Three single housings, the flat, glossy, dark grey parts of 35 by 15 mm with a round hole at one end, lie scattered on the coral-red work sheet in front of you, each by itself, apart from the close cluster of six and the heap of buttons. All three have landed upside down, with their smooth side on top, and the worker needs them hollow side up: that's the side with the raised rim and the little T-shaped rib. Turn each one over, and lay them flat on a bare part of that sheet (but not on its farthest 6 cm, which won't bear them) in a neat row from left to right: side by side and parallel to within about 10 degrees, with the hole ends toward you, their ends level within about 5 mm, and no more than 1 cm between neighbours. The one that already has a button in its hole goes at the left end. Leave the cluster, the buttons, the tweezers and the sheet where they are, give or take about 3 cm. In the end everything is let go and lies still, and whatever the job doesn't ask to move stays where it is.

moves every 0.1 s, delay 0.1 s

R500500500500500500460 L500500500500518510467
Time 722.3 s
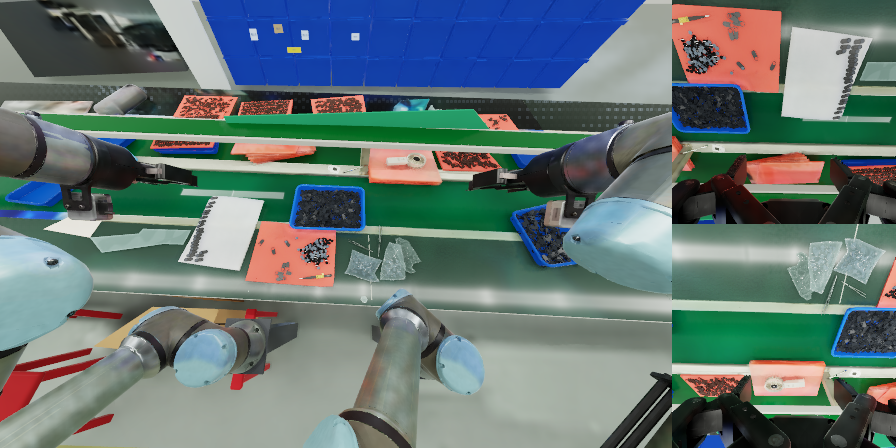C564 R588591318499588547400498502087 L408589321502588547400500504087

R500500500500500500460 L500500500501536519467
R500500500500500500460 L500500500501548526468
R500500500500500500460 L500499500501548525484
R500500500500500500476 L500500500501548526500
R500500500500500500483 L500499500501548526500
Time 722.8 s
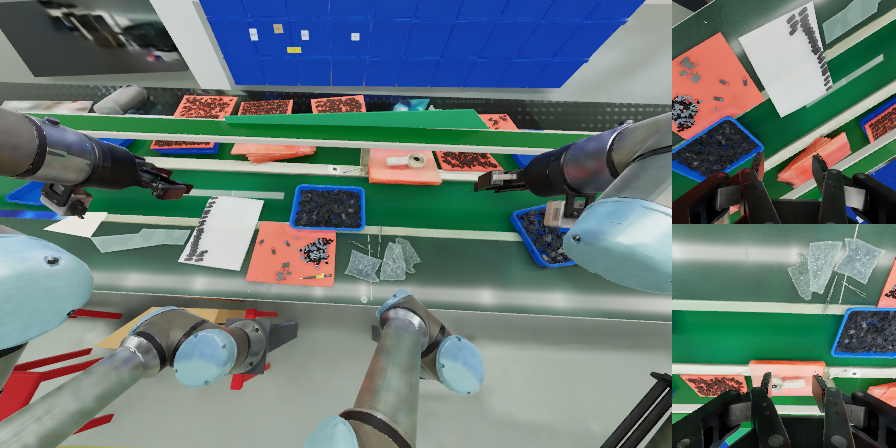C564 R588591318499588547400498502034 L408590321502588547430468564054

L500499500501548526500
L500500500501548526500
L500499500501549526500
L500500500501548526500
L500500500501530516500
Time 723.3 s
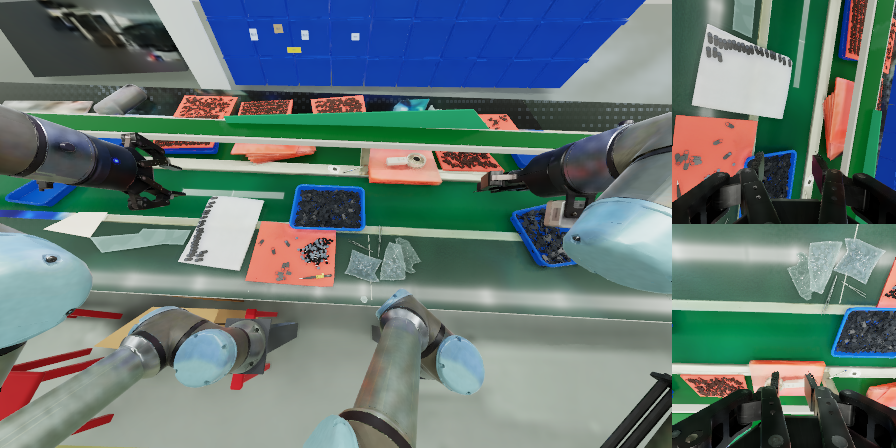C564 R588591318499588547400498502030 L408590321502588547511453588054

L500499500501512506500
L500499500
hold
L501505500498501501500
L502517498492503501500
L504534495483507502500
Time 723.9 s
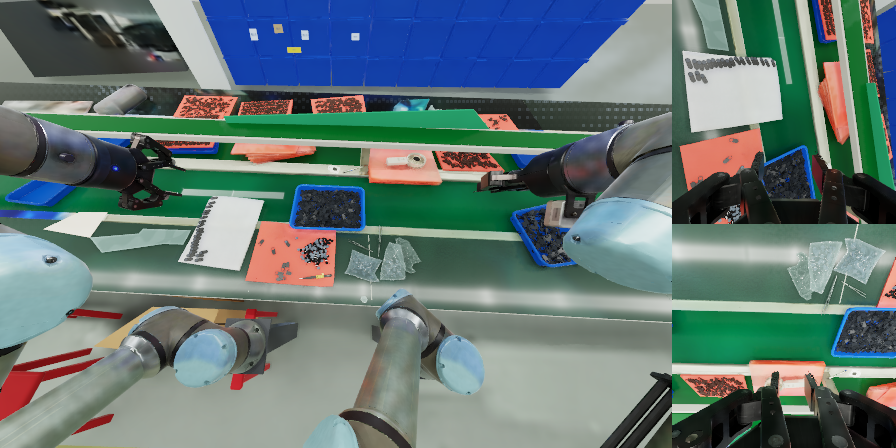C564 R588591318499588547400498502030 L408591321502589545524456587054

L505549489475510501500
L506560483468513499500
L507566474462514494500
L508565468458513488500
L511558462456511482500
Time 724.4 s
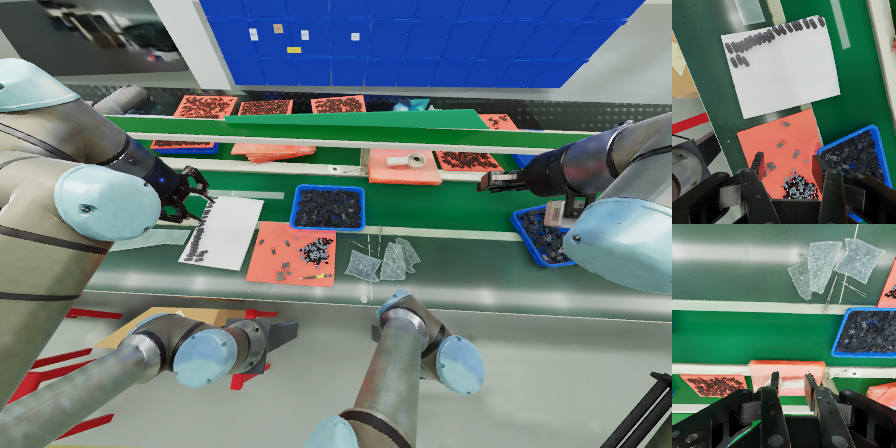C564 R588591318499588547400498502030 L411618312511599493542502591054

L513547462456507476500
L516535465457502470500
L517524474461496466500
L518515486465490464500
L515508499470484465500
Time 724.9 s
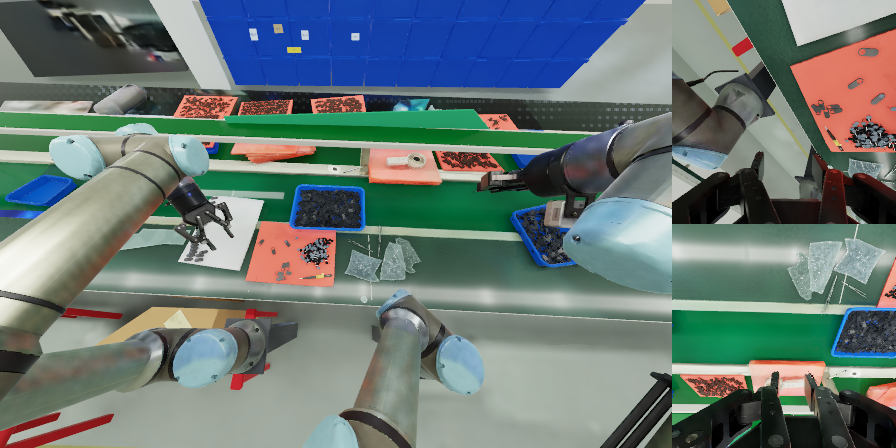C564 R588591318499588547400498502030 L418634297551559437554535576054

L511505511474480468500
L506505519478478472500
L502507524482478477500
L498509524486480482500
L496508521490484488500
